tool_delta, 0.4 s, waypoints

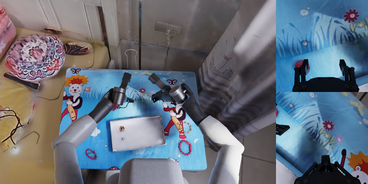R 110 1178 526, -38 85 37, 70 0 72, 0. L -55 1209 515, 8 94 33, 97 1 -25, 70. Camera 1281, 2 91 42, 100 -2 0

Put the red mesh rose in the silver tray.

R500500500500500500500 L456447495504500489502
